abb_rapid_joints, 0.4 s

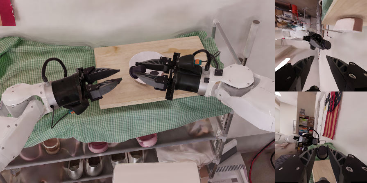R joints -6 -38 -2 -91 81 -16 38, 493 14 443, 20 98 5, 97 -21 13, 28. L joints 50 -34 -53 -94 103 -10 52, 466 86 457, 24 -96 17, 97 21 -15, 43. Camera -159 28 1083, 67 0 -74, -1 -100 -1
T_ROB_R: MoveAbsJ [-5.8,-38.3,-2.2,-90.9,81.4,-15.6,37.7], vmax, fine, tool0;
T_ROB_R: g_MoveTo 28.0;
T_ROB_L: MoveAbsJ [50.0,-33.6,-53.2,-93.8,102.6,-9.7,52.4], vmax, fine, tool0;
T_ROB_L: g_MoveTo 43.3;

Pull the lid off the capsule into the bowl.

T_ROB_R: MoveAbsJ [-10.1,-38.2,-0.6,-91.9,81.0,-21.9,37.8], vmax, fine, tool0;
T_ROB_R: g_MoveTo 0.0;
T_ROB_L: MoveAbsJ [50.0,-33.6,-53.3,-93.8,102.6,-9.7,52.4], vmax, fine, tool0;
T_ROB_L: g_MoveTo 43.5;
